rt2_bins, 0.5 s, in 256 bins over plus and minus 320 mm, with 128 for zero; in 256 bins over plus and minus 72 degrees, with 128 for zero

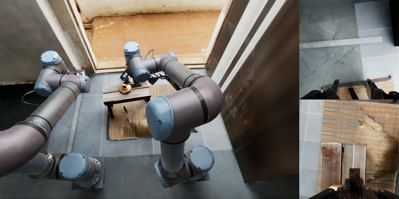R 477 4 120, 0 0 -100, -99 -13 0, 18. L 419 362 142, 0 0 -100, 99 -14 0, 52. Camera -153 -41 1055, 49 -3 -87, -6 -100 0

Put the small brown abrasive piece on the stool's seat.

0 128 125 118 128 128 126 255 128 128 128 128 128 128 104
